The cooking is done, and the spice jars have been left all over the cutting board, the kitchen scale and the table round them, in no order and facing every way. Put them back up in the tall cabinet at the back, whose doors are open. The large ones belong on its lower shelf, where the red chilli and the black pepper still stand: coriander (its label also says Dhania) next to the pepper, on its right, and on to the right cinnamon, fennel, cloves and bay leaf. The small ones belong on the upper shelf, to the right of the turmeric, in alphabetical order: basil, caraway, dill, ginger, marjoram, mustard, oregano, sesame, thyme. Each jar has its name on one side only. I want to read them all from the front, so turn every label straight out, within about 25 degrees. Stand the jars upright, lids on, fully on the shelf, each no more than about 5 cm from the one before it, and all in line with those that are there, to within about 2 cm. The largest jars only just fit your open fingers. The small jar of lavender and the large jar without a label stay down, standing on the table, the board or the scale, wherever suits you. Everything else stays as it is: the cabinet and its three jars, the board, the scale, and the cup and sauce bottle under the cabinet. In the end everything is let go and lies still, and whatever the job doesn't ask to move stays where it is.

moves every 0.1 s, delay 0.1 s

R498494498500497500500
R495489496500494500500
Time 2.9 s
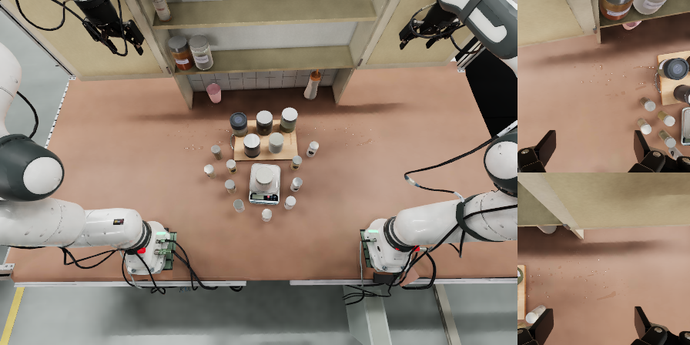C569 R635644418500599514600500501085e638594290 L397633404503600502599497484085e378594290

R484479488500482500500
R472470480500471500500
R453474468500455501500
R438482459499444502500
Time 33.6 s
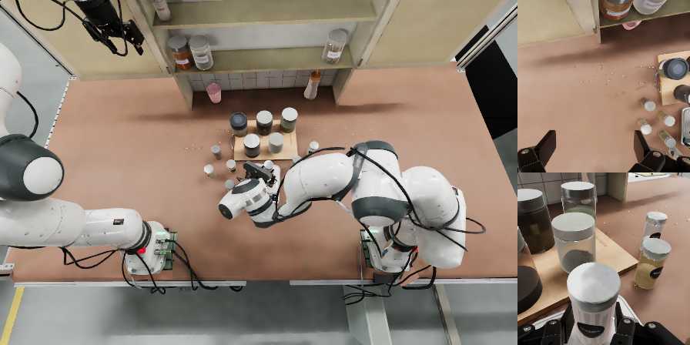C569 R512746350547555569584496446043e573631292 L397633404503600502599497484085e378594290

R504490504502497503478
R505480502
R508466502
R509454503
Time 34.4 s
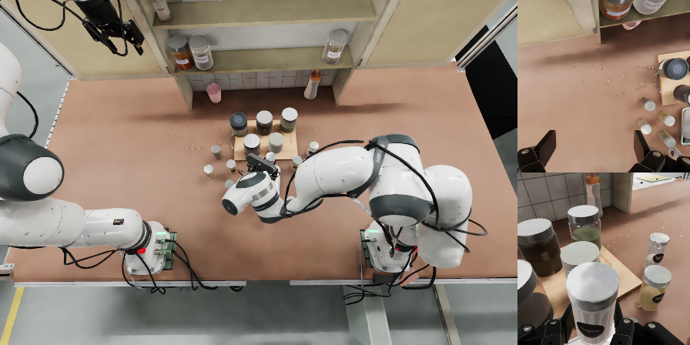C569 R514731356543555572585502448043e580620292 L397633404503600502599497484085e378594290

R533426550499498498490
R534426549499495498490
R533427549499491498490
R533427548499488498490
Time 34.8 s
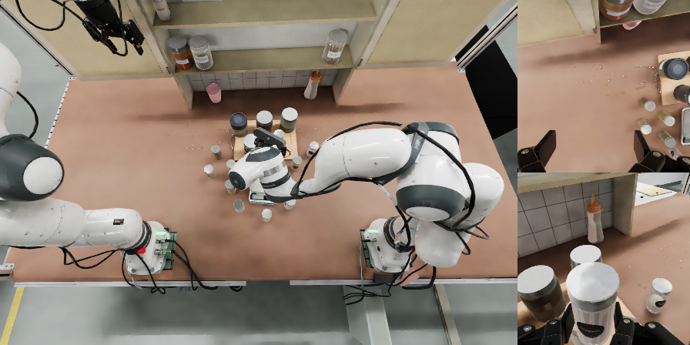C569 R523710372542555572586501449043e592610292 L397633404503600502599497484085e378594290

R534427548500485499490
R534427548500484499490
R535427547500482498490
R534426547500481498490
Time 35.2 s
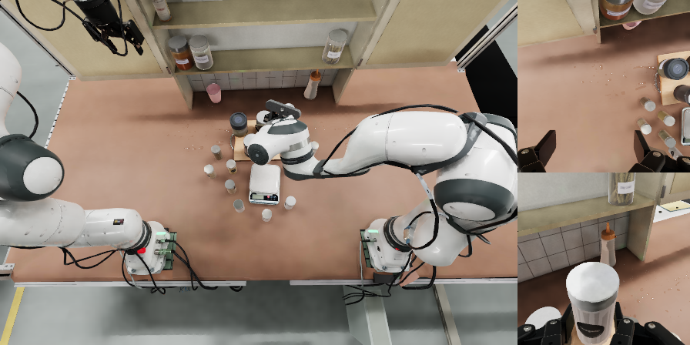C569 R531690388532555577592501461043e608601290 L397633404503600502599497484085e378594290

R534426547500480498490
R533426548501480498490
R533426548501480498490
R531426549501480498490
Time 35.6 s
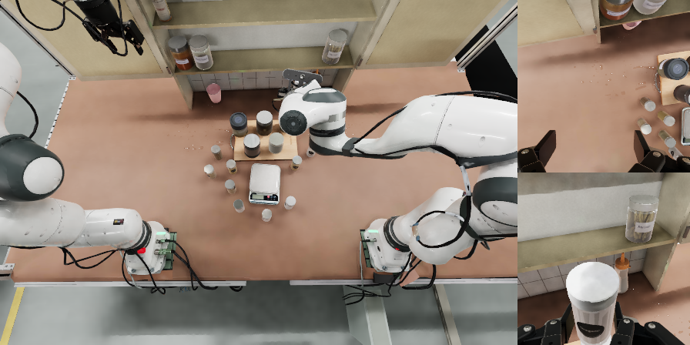C569 R541670404516556581598501479043e622595285 L397633404503600502599497484085e378594290

R530426549502480498490
R529427549501480499490
R528427549500481499490
R526424552500481499490
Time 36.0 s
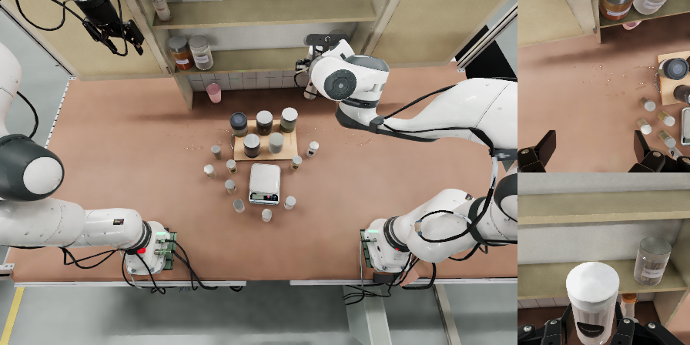C569 R551651419499555583600501501043e632593282 L397633404503600502599497484085e378594290

R521427550501483499490
R517433547502485500490
R509448536502490500490
R502461528502493499490
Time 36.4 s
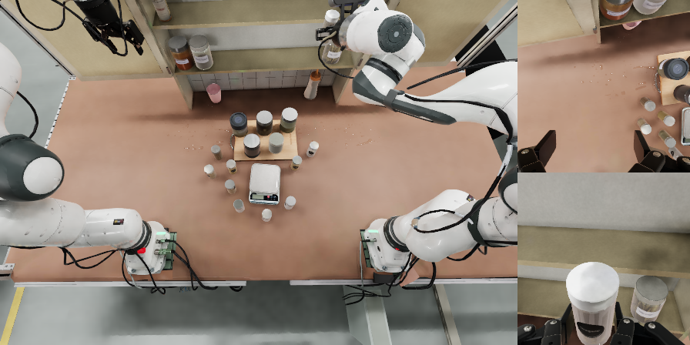C569 R561633432485556582598501518043e636593283 L397633404503600502599497484085e378594290

R494475520501496499490
R490484515
R489488512
R490489510
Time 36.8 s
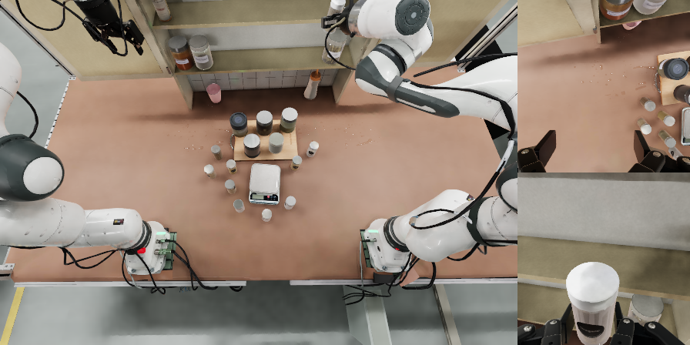C569 R563628436482555581598500521043e635593284 L397633404503600502599497484085e378594290

R491488509
R491487509
R492488508
R495492506
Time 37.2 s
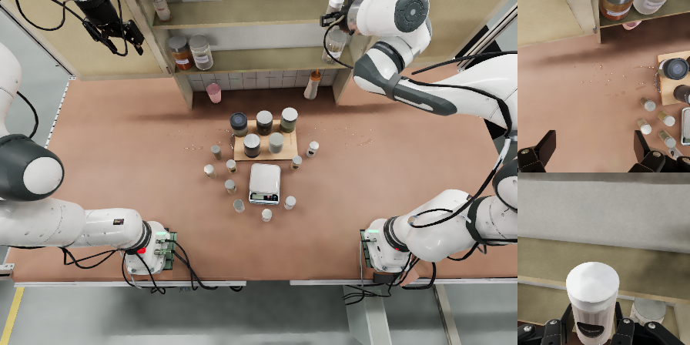C569 R562627437481555581597500523043e634593285 L397633404503600502599497484085e378594290

R498496503
hold
R502501499
R503501498
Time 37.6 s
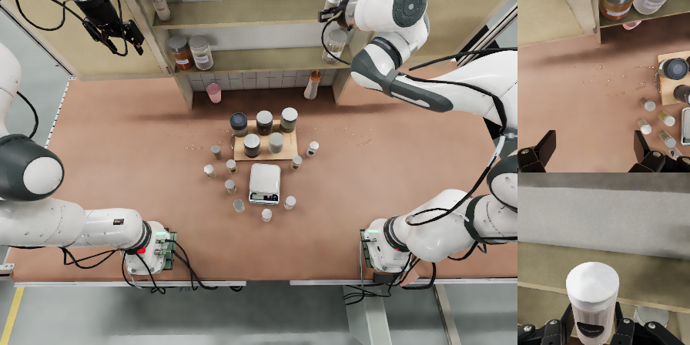C569 R560625438481554582597500523043e633594286 L397633404503600502599497484085e378594290

R502501498
R502500498
R501500498
R501500498
R501500498
R501500498
R501500498
R498500508 L505503498
R496499518 L510507496
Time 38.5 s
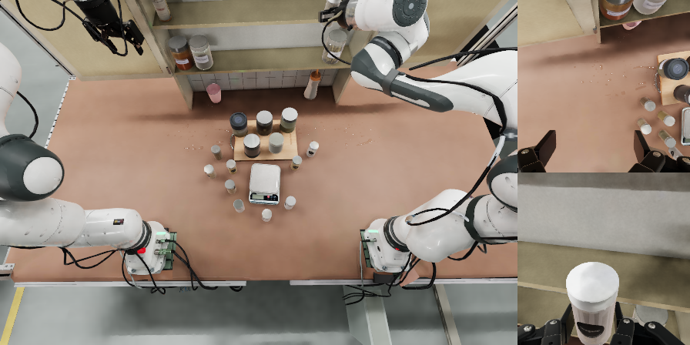C569 R561625439481555581597500523043e633594287 L397633404503600502599497484085e379594290

R492501536 L525517490
R487503552 L539527484
R483508563 L556538476
R481511569 L566545468
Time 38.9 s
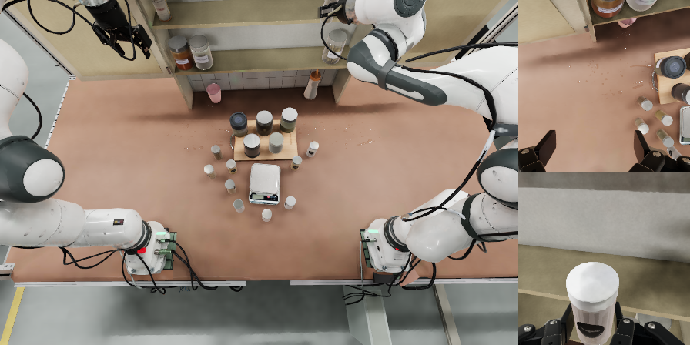C569 R560625445480556580597501524043e629595291 L404637403503600501599498483085e379594289

R483511565502501499490 L570548462
R486510558503501499490 L569549459
R490509542503501500490 L566549459
R493508529 L565548460502498499500
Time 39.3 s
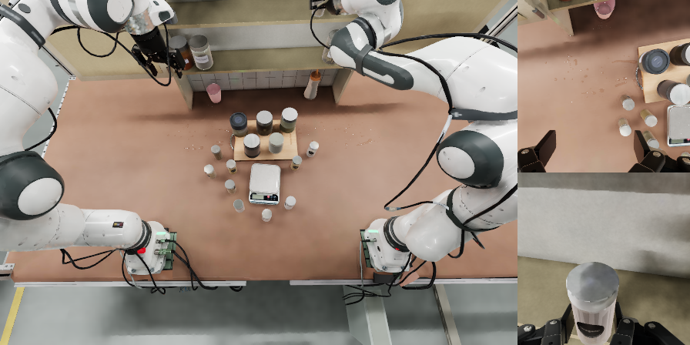C569 R555629460481556580597500523043e620600303 L427651395502600500598498482085e382593284

R497507516 L564548462
R500506508 L564548463
R501504506 L564548464503499499500
R501503505 L565548466503500498500
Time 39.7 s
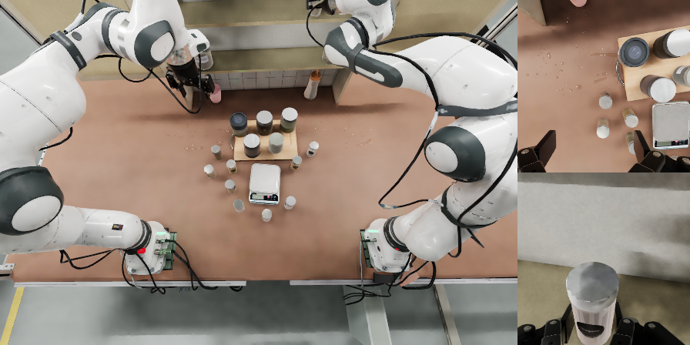C569 R554632463482556581597499523043e617603306 L448666385502600501598498482085e385593281

R501504505 L567549468506501498480
R501504505 L568550470508501498480
R501504505 L567551472512502498481
R501504505 L566551474514502498495
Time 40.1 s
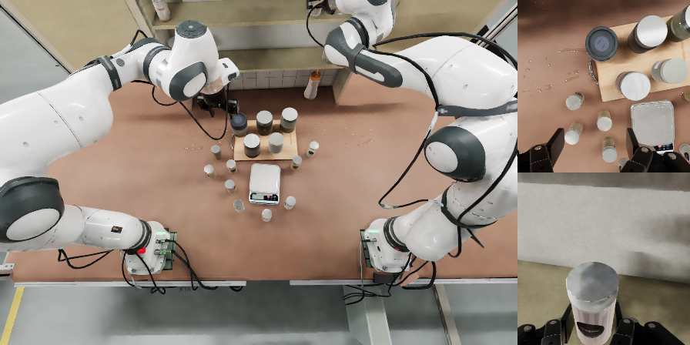C569 R554631464481556581597499523043e617603307 L469680374505600507598497480067e388593281

R501504504 L565551474516503498500
R501504503 L565551475517503497500
R500502501 L566551475519504496500
L568551475519505495500
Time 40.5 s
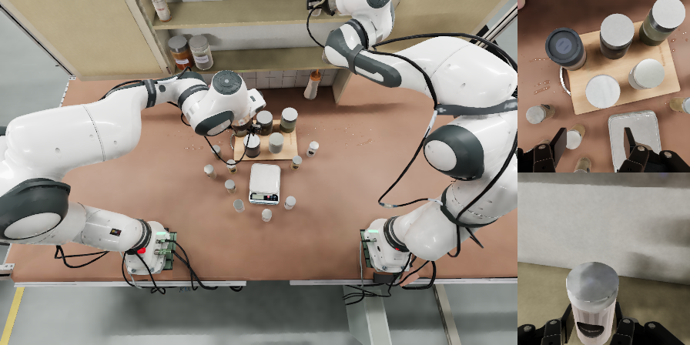C569 R555633465481555581597500523043e617603307 L489695366507597524597499476065e392595285

L567550475519505494500
L566548475518505493500
L566549475518505492500
L568547478520505492500
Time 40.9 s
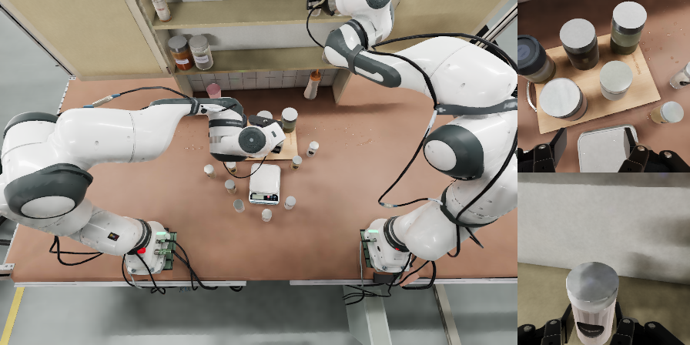C569 R554633465480554582597501523043e617603308 L508710358513589544596501471065e399599295

L572549479523505491500
L574551479525504490500
L569549481525502490500
L563546484525501491500
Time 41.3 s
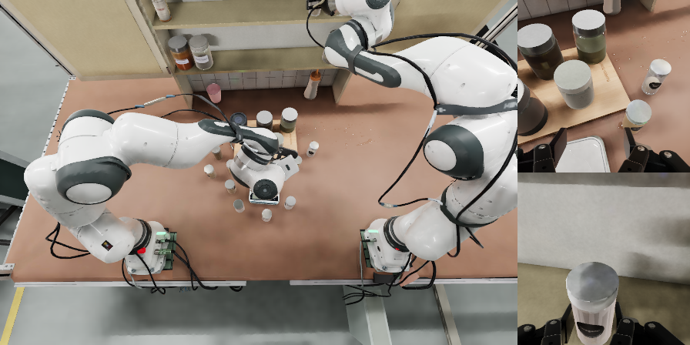C569 R554633465481554582597500523043e617603308 L526724350523574563594500465065e414608302

L548535491520500492500
L534526497516500493500
L521512504509500495500
L512501507505500497500
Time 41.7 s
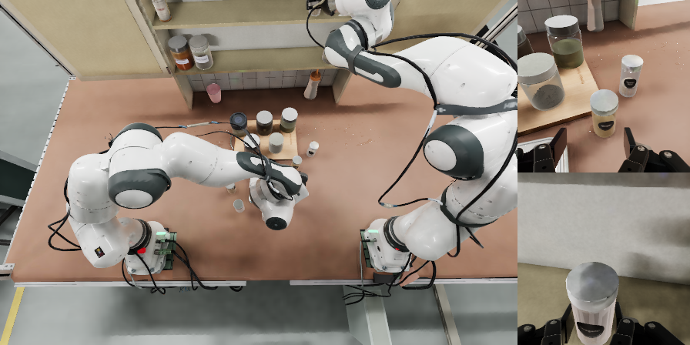C569 R554633465481554582597500523043e617603308 L539737344528558576594501465065e430620303

L508494508503500497500
L506491506503500498500
L504492503503501498500
L503494501502501498500
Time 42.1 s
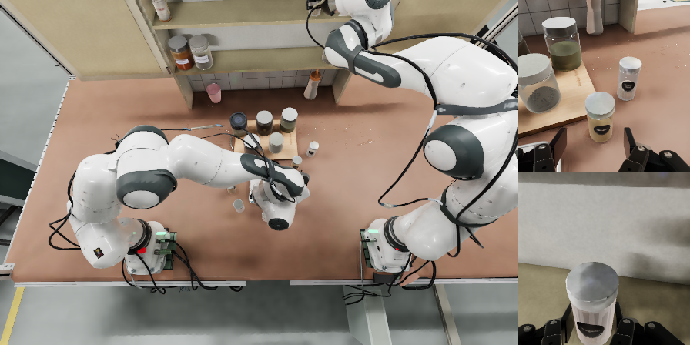C569 R554633465481554582597500523043e617603308 L540738346528557577594501465065e432623303

L502496501
L500497500
L500498500
L499498500
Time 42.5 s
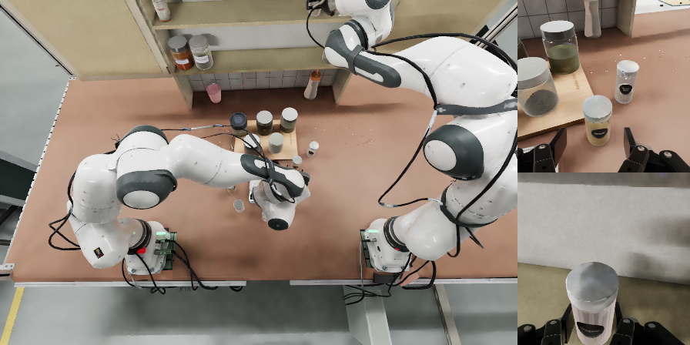C569 R554633465481554582597500523043e617603308 L541737346530555578594500465065e432623303

L499498499
L499499499
L499499499
hold
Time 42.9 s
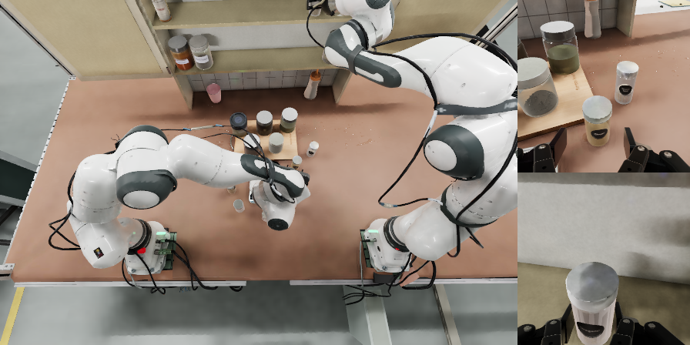C569 R554633465481555582597500523043e617603307 L541737346530555578594500465065e432623303

hold
L498499500
L498499500
L498499500
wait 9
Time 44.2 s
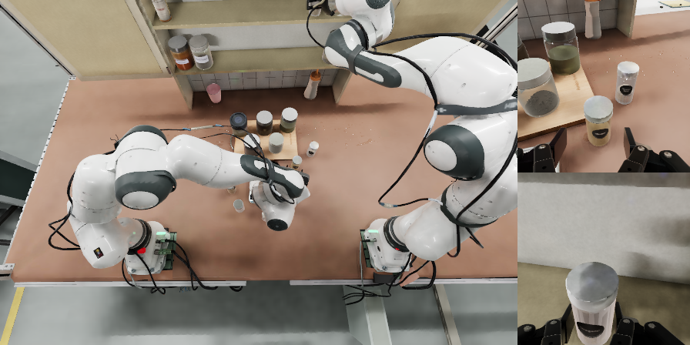C569 R554633465481555582597500523043e617603307 L541737346530555578594500465065e432622303

hold
R501501498500500500522 L503504505
R502501496500500500522 L506509509
R504501493500500500522 L512520518
R505500491500501500516 L519532525
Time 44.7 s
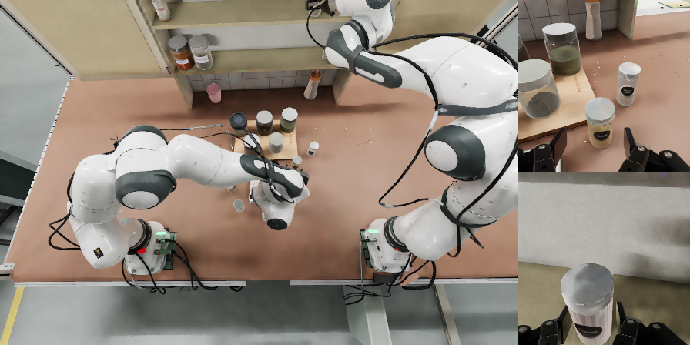C569 R555632464481555582597500523055e618603307 L540737347529554579594500465065e432623303

R506500486 L524543530
R506500482 L527551532
R508499470 L526550529
R510498459 L524546525
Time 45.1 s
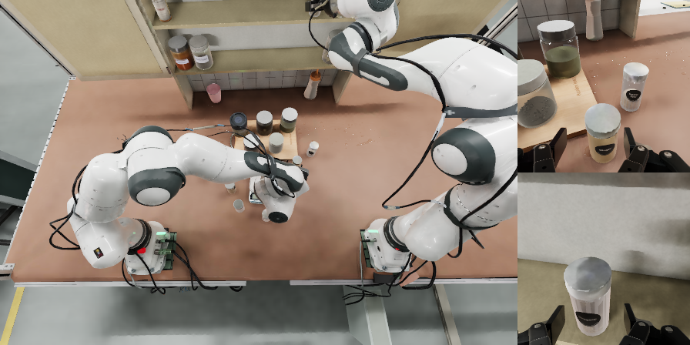C569 R556631460482555582598499522064e620601303 L542744355529553579594501465065e435628306

R513497454498499501500 L521536518
R514496452496499501500 L519528514
R524502458490499499500 L516520508498500500460
R532509464483500497500 L514515505498501500460
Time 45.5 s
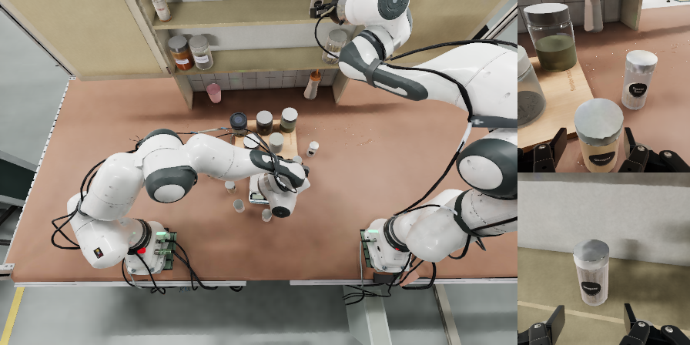C569 R559630449482556581598500522064e626596295 L545752361529554579594501465064e438636309

R544519467476499495520 L512512503499501500460
R550526468472498494520 L511510502499501500473
R556532467471498494520 L510511502499501501479
R559534467472498495508 L510511503499501501479
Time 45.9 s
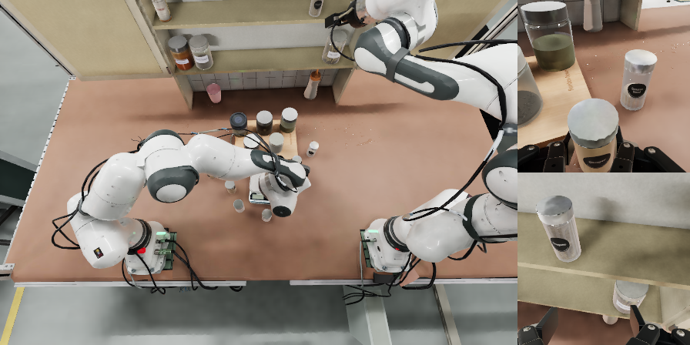C569 R574635438488575566598499520081e633594288 L546752361529554579594500465044e439637309

R558536468473498496500 L506501501499501501479
R556537469474498497500 L501491498
R546536474478497498500 L494472497
R537534479483497500500 L488453497
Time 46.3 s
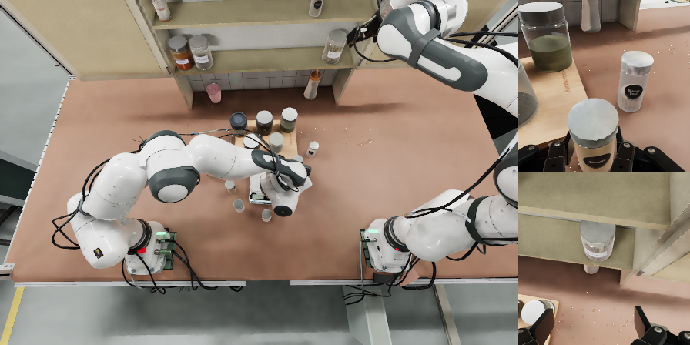C569 R595647427495591542598497518084e637593286 L548752361530553579594500465044e439637309

R521527487490497501500 L479432506
R509522492495497503500 L469419514498499502490
R499513496497497504500 L459414524497499502490
R494505498499496504500 L452415529497499503490
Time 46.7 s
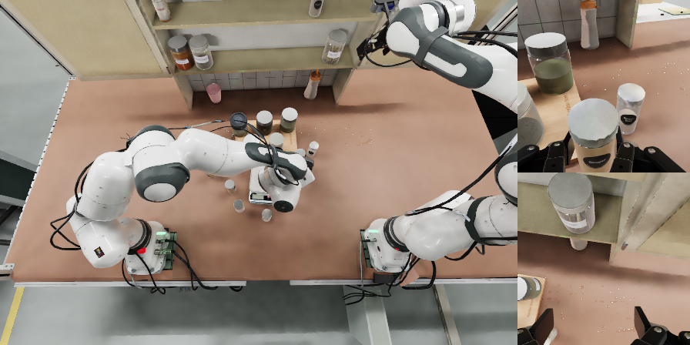C569 R606656422498595531598496518084e638593286 L548735365531552579593499464044e433629308

R492499501500496504500 L447419531497499503490
R492497502501497504500 L445422529497499503490
R492497503501497505500 L446425528498499503490
R492497503501497504500 L447426527498498503490
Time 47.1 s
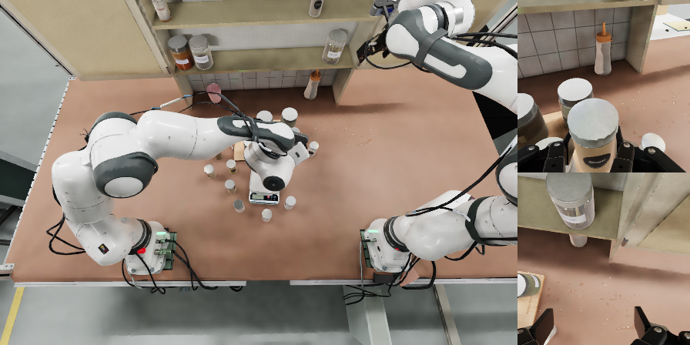C569 R606657421498595530598497519084e638593285 L537711377531553579593499464044e419614307

R493498503500497504500 L448427528498497502490
R495498502 L449428529498495502490
R497499502 L450428531498494502490
R498499502 L452429533498493502490
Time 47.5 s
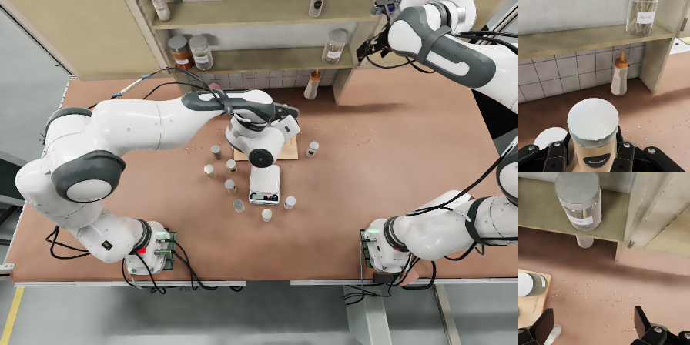C569 R604657421493595530598500521084e639593285 L525688389528553580595499468044e407604302

R498499502 L454430534499493501490
R499500502 L456431536499492501490
R499500502 L459431539499492501490
R500500502 L461431543498493501490
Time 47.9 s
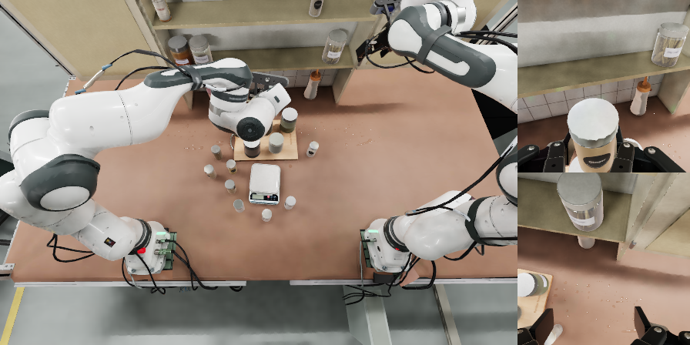C569 R604657421493595530598501522084e638593285 L513667401521554582597500475044e399599296

R500500502 L462431547498493501490
R500500502 L463432550498493501490
R500500502 L465434552499493501490
R500500502 L468436553499495500490
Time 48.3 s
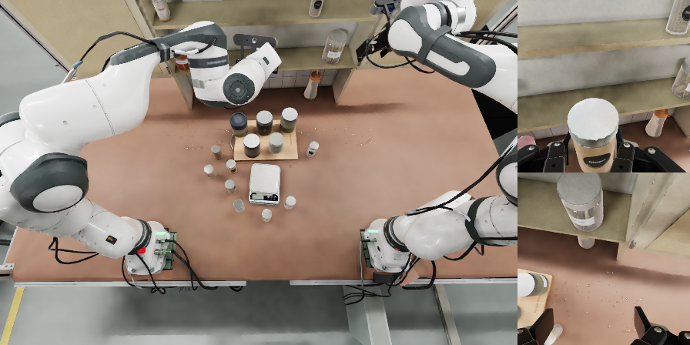C569 R604657421493595530598501521084e638593285 L502647416515554583598500482044e395598295

R500500502 L473444550498497500490
R500500502 L479452548497498500490
R500500502 L487468539497499500490
L495480530497500500490
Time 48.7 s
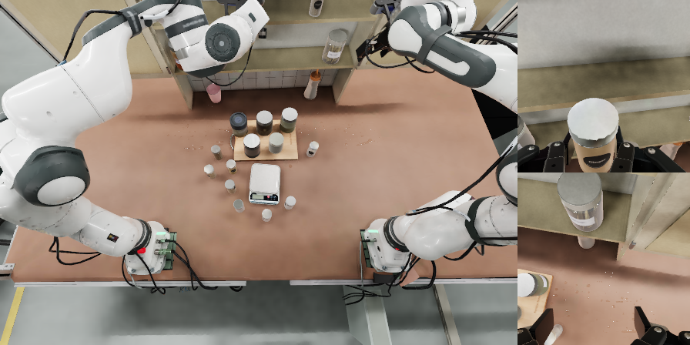C569 R604657421493595530598501521084e638593285 L492628430512552585599500486044e394598298

L501493519496501500490
L503499510496501500490
L503501505496500500490
L502501503496500500490
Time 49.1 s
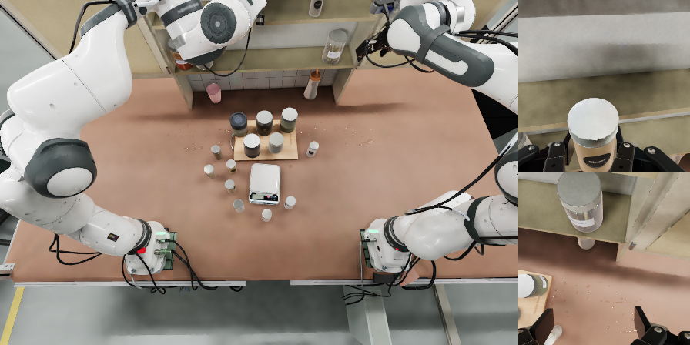C569 R604657422493595530598500521084e638593286 L491624436512552584599500486044e395600301

L501500502497500500490
L502500501497501500490
L502500501
L502501501
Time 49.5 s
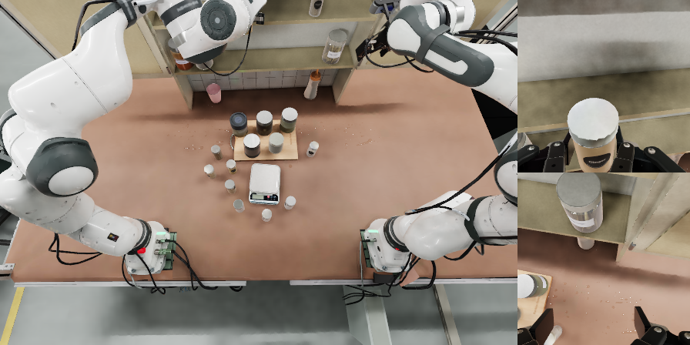C569 R604657422493595530598500521084e638593286 L491624436512554584599500486044e395600302

hold
hold
hold
hold
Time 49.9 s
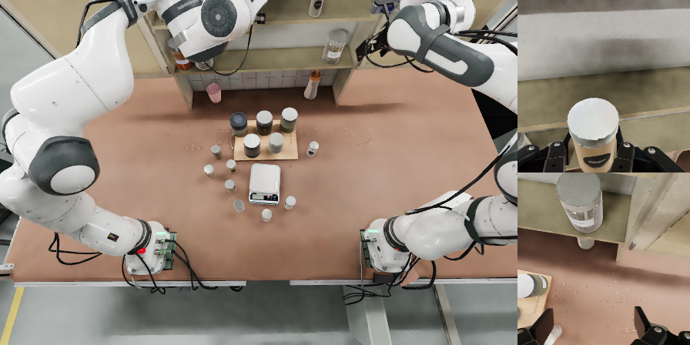C569 R604657422493595530598500521084e638593286 L492625436512555583599500485044e396600303

hold
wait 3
R497503494500502500500 L503499509
R495506489500503500500 L506499520
R487517476502508500500 L507500537
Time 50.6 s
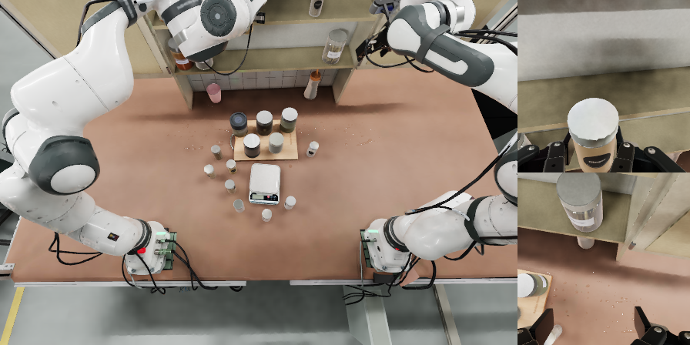C569 R603657422493595530598500521084e638593286 L492624437512555583599500485044e396601304

R480529464503513500500 L508504551
R474545451508518500500 L510506560
R471556442512521499500 L511508564
R470563437515522499500 L512508558
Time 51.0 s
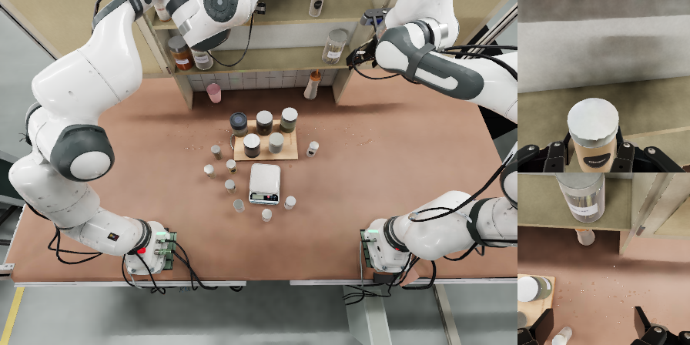C569 R596665415497595532600500507084e639593282 L492625449512555583599500485043e400607313

R470567434517521499500 L512507549
R472568437518520499481 L512507533
R473568440518520499481 L512507519
R474566444518518498481 L509506507
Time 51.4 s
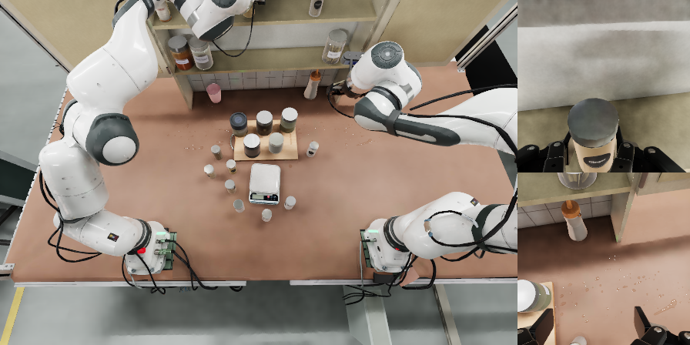C569 R586683401508590543599498486084e640592274 L493628463513555582599499485043e405617324

R482546461514512499495 L507502500
R480547464514511499500 L504501497
R477552466515511498500 L504500496
R472564461517512496500 L503500496
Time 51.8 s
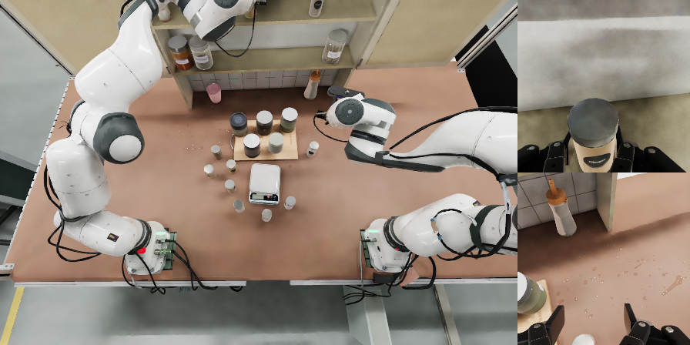C569 R579700386520583553595498468065e636592271 L494630465513556582599499485043e406619326

R467574455517509494500 L503500496
R463577455518506493500 L503500497
R465571461517502494500 L503500497
R464563468517499494500 L503500497
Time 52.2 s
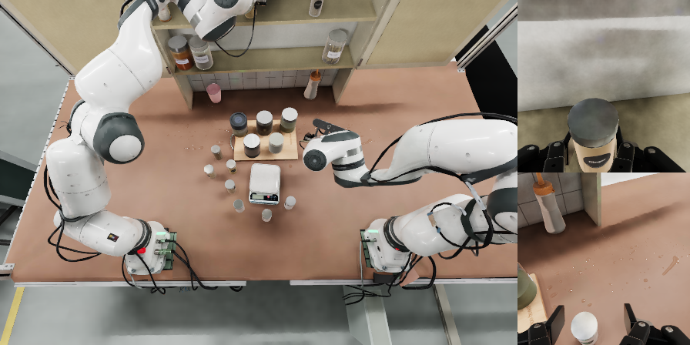C569 R571721372534569564589498455065e623595282 L494630465513556582599499485043e406619326

R469546480514497495500 L503499497
R475532489512497497500 L502499497
R482517496508497499500 L501499498
R488507500506496500500
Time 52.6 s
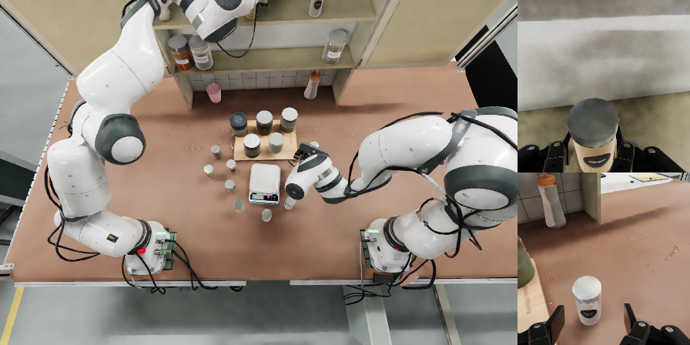C569 R565734364539559571588497453065e611600295 L495630464513555582599500485043e407619325

R491500501504496501500 L498499500
R493498501504495502500 L497499500
R493498500504495502500 L498499500
R494499499504495502500 L498499499
